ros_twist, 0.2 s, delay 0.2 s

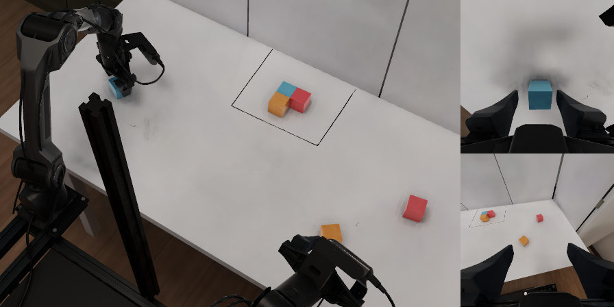R 110 -322 247, 83 -16 -53, -19 -98 0, 100. L 356 393 31, -1 0 -100, -42 -91 1, 73. Camera -371 -396 1270, 47 29 -84, 53 -85 0

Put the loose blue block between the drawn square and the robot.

right_twist: {linear: {x: 0.000, y: 0.000, z: 0.000}, angular: {x: 0.00, y: 0.00, z: 0.00}}
right_gripper: {position: 0.100}
left_twist: {linear: {x: 0.002, y: -0.001, z: 0.001}, angular: {x: 0.00, y: 0.00, z: 0.00}}
left_gripper: {position: 0.072}
